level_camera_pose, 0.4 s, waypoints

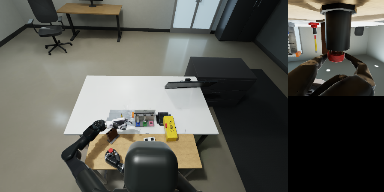R -224 1058 373, -23 11 97, -97 0 -23, 35, tips 5 94 178, 6 148 193, -8 97 125, -27 96 127, -46 98 126. L -86 824 454, 68 -51 -53, 67 14 73, 55, tips 37 88 158, 40 163 168, 39 104 106, 57 107 99, 74 111 95. Camera 1144, 2 75 66, 100 -3 0
R444764343477511597403500477035t500500500i500500500m500500500r500500500l500500500 L478706364568449447567514573055t500500500i500500500m500500500r500500500l500500500

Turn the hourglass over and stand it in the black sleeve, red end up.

R444765343476510597403501476060t500495502i499510501 L478706364569450447566514573060t500501500i500499500
